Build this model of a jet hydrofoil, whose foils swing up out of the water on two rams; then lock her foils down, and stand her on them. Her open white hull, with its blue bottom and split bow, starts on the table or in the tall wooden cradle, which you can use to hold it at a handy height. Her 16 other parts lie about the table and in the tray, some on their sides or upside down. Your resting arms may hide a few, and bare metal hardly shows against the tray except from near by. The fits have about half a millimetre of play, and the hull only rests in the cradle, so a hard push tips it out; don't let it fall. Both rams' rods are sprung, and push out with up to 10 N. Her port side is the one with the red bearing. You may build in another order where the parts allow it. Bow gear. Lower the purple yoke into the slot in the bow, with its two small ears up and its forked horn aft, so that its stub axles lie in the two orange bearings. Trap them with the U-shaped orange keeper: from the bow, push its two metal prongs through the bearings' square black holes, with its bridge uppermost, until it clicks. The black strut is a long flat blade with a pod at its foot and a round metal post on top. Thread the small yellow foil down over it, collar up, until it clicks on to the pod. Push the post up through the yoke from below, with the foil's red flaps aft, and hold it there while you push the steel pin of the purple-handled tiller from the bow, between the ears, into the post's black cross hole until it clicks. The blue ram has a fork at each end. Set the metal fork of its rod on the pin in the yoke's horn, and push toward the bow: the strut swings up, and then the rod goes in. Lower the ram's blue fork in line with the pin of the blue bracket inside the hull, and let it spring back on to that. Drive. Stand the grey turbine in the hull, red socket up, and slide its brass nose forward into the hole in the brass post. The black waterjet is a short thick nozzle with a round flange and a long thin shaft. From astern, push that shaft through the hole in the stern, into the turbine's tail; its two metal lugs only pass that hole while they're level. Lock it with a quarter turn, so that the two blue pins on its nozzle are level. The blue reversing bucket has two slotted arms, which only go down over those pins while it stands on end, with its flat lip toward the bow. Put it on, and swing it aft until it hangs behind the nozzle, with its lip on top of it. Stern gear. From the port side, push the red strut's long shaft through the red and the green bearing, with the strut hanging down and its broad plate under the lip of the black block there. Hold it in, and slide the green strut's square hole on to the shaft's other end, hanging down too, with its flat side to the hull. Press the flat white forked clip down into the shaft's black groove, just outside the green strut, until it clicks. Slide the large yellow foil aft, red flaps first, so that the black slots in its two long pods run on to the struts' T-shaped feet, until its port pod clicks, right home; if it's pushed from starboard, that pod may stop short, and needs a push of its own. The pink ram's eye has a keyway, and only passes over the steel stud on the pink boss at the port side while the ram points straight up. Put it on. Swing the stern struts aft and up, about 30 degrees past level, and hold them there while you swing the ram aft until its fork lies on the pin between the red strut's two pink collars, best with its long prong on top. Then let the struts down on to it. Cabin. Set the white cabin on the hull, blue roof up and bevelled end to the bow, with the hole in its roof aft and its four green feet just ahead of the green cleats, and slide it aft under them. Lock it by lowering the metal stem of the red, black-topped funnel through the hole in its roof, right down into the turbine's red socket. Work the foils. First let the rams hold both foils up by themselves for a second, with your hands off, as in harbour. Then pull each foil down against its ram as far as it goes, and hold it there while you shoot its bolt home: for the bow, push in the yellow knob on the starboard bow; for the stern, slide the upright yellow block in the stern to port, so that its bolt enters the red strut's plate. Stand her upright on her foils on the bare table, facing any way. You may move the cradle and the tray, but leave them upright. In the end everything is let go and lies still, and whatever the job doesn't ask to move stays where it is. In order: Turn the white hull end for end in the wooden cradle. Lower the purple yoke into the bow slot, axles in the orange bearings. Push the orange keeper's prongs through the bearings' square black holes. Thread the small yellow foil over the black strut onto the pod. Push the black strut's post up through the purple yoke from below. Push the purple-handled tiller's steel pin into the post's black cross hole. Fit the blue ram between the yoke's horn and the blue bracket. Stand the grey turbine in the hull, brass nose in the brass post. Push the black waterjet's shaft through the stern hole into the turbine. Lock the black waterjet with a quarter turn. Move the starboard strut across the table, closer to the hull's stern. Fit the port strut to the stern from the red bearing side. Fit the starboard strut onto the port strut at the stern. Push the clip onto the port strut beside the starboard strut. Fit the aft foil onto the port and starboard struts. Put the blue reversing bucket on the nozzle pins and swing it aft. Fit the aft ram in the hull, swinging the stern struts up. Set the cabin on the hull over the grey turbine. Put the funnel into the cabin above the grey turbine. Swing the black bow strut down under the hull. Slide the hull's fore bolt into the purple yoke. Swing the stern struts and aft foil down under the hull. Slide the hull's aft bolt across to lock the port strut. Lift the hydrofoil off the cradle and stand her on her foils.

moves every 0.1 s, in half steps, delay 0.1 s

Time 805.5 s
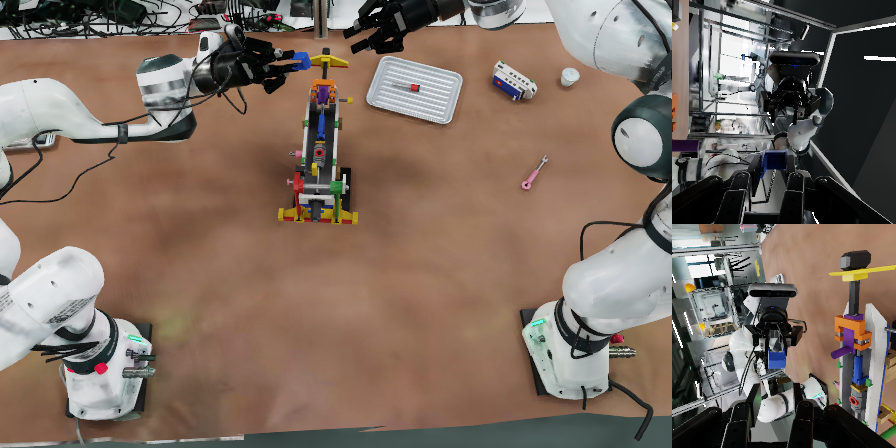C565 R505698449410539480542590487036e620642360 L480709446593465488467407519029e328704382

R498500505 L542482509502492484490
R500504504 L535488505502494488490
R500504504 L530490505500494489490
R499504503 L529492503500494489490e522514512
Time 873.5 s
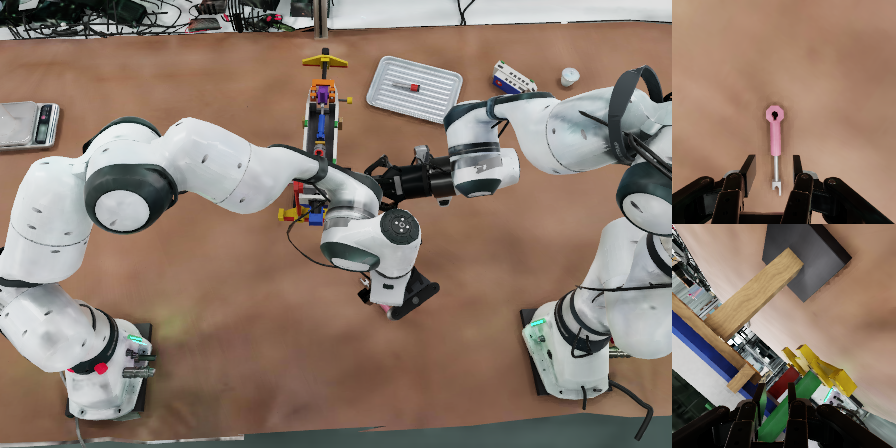C565 R508757394406535503522567429025e612637339 L527788342500600497419499441040e422665350

L498498516
L498498516
L498498516
L498498516
L497498514
L499498509
L499498503
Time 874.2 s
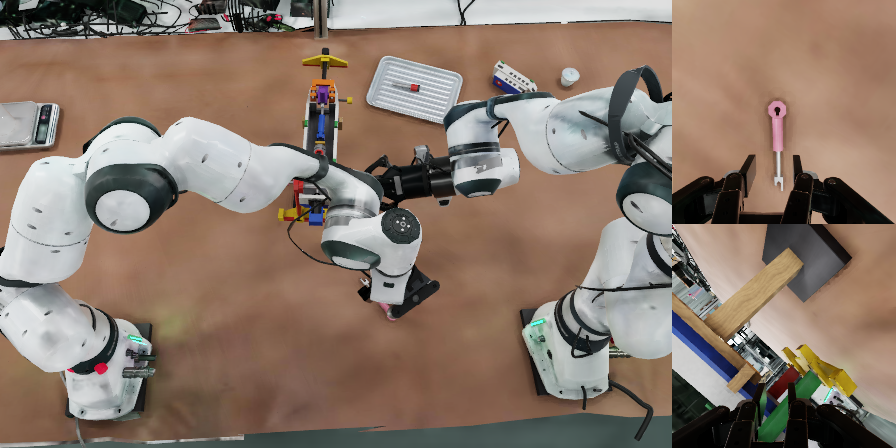C565 R508757394406535503522567429025e612637339 L527788343499600499420499441040e422665350

hold
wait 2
L497522499502500499500
L497542499503498497500
L499542498
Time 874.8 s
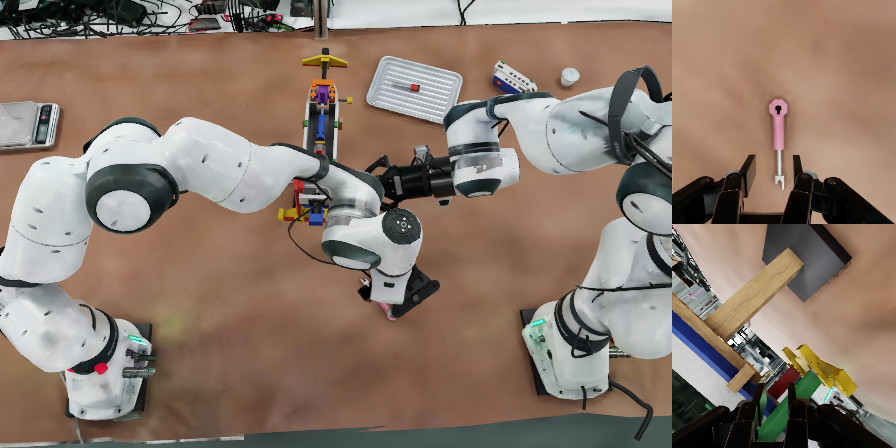C565 R508757394406535503522567429025e612637339 L526788344499600500420499440040e422665351

L500548496
L501548493
L503544497
L503538497
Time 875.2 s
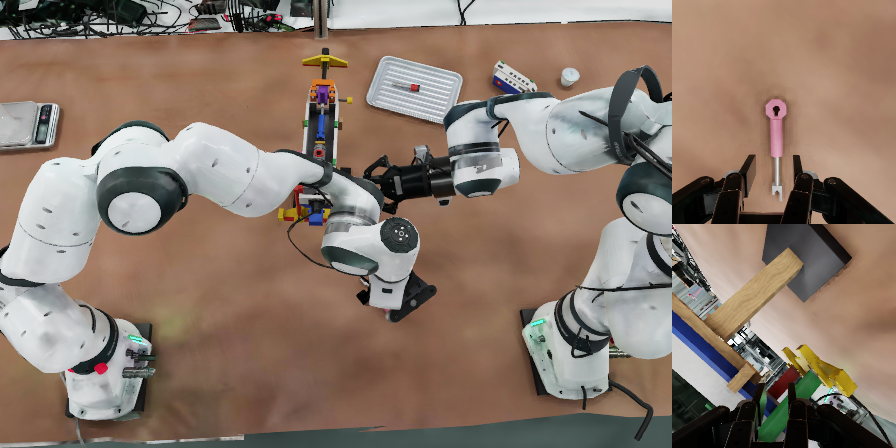C565 R508757394406535503522567429025e612637339 L526795344499600501420500440040e424668351

L506530498
L507524497
L508518499
L508518499
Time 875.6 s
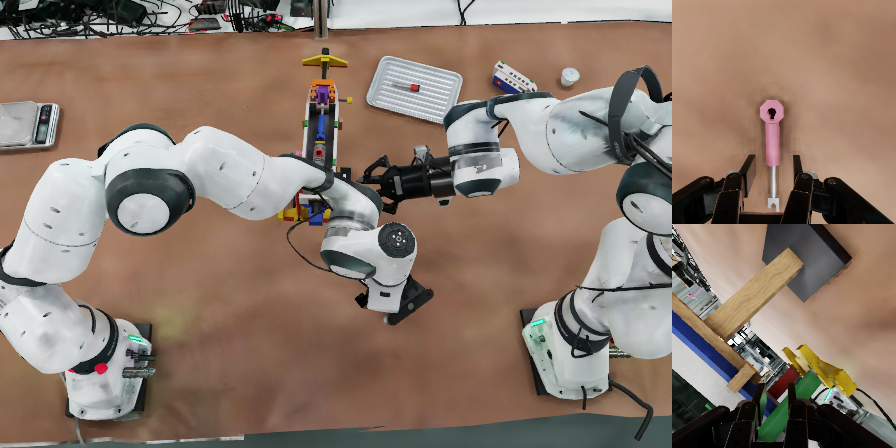C565 R508757394406535503522567429025e612637339 L525800344498600501420499440040e426671352

L508518499
L508518499
L510512498
L510508498
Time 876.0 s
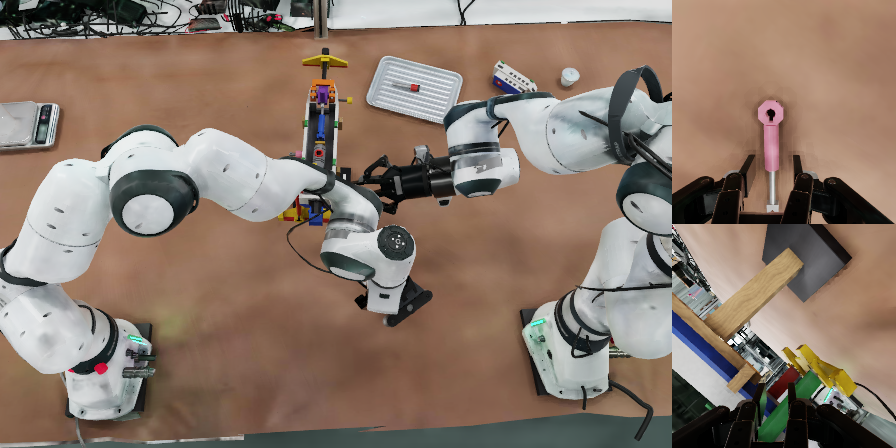C565 R508757394406535503522567429025e612637339 L525803344498600501420499440040e427672352

L510502498
L508500499
L508500499
L508500499
L508500499
L508500499
L508500499
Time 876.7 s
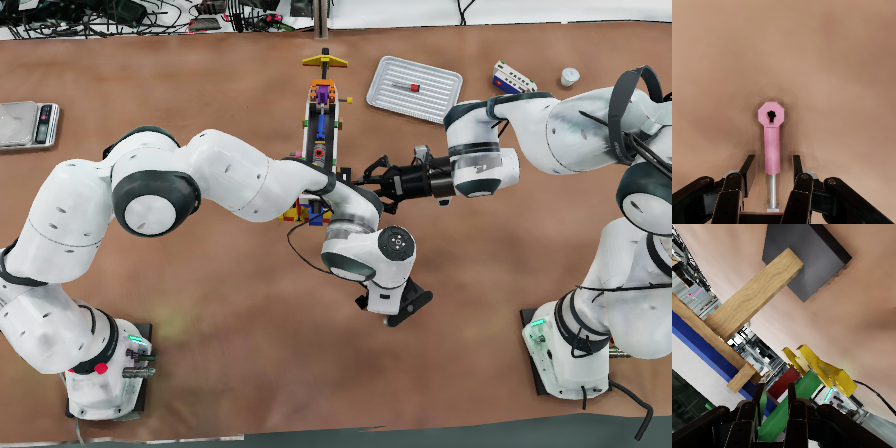C565 R508757394406535503522567429025e612637339 L526804344499600501420500440040e427673352

L504500498
hold
hold
hold
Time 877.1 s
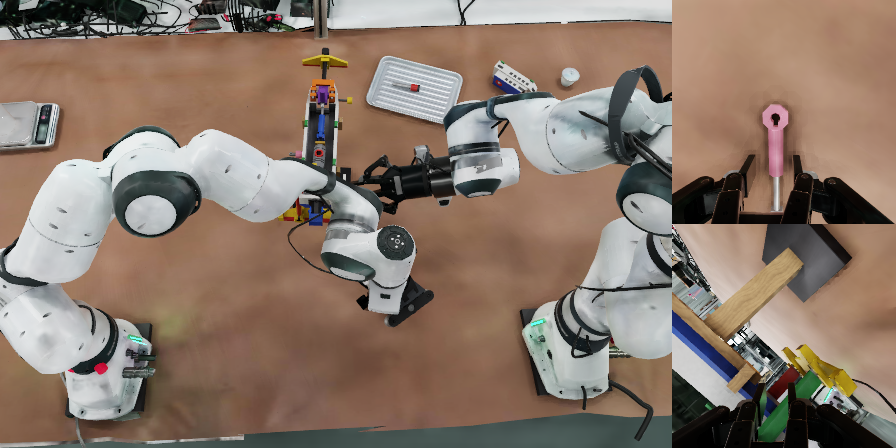C565 R508757394406535503522567429025e612637339 L527804344500600500420501440040e427673352

hold
hold
L497500499
L496500500
L496500500
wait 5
L498498501500500500460
L498498501500500500460
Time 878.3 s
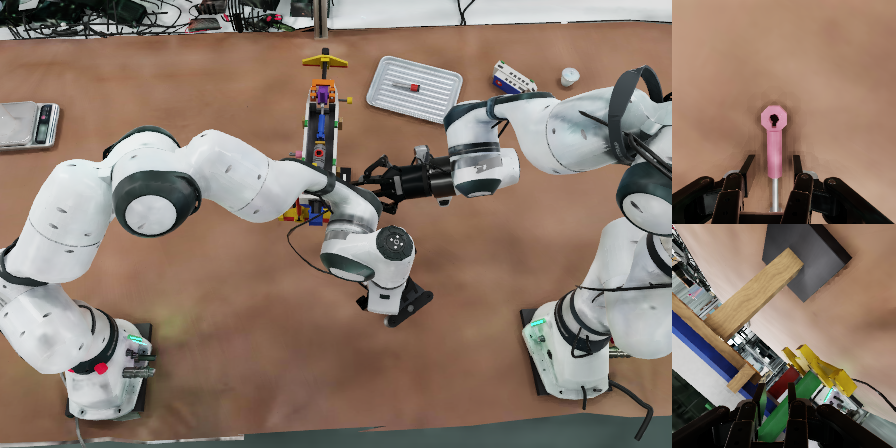C565 R508757394406535503522567429025e612637339 L527804343501600500420501440040e427673352

L498498501500500500461
L498498501500500500476
L496492502500500500486
L496492502500500500486
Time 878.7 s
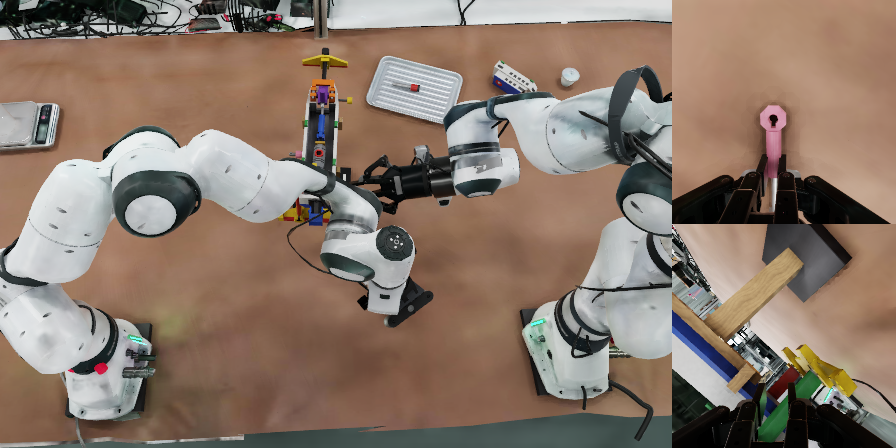C565 R508757394406535503522567429025e612637339 L527804344501600500420501440013e427673352

L496492502500500500486
L496492502
L496492500
L496492500
L497494499
L497494499
L497494499
L497494499
L497494499
L497494499
L497496499
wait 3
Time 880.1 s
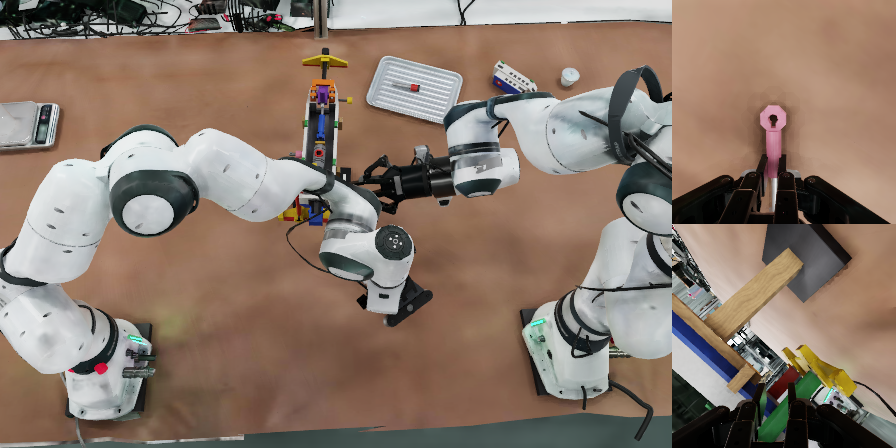C565 R508757394406535503522567429025e612637339 L526803344501600501420501440013e426672352

hold
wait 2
R500498500500500500474 L502494499
R500498500500500500474 L502486499
R500498500500500500475 L500470500
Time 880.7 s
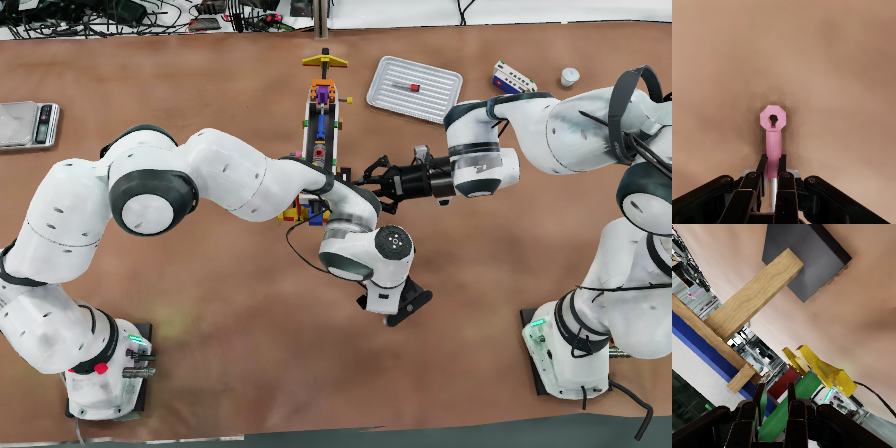C565 R508757394406535503522567429017e612637339 L526803343501600500420501440013e426671352

R499498498498500501491 L500456500
L496432502
L492412501498498505490
L487400501498498505490
